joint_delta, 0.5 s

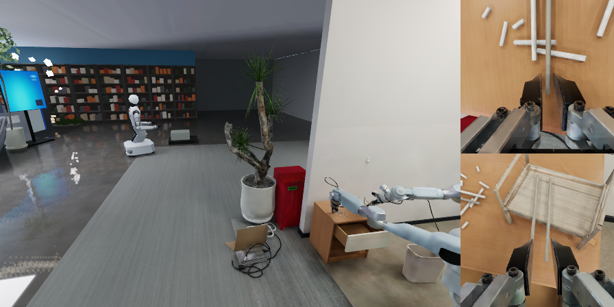R joints 41 72 -73 80 142 -26 57, 693 21 482, 64 10 -76, 18 -98 2, 19. L joints -27 -63 64 -27 -14 -13 61, 797 265 386, 42 -29 -86, -87 11 -47, 12. Camera -629 1500 1481, 93 -20 -32, -22 -98 0

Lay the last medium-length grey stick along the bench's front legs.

R525452451592330451326501 L498496501505501497501488
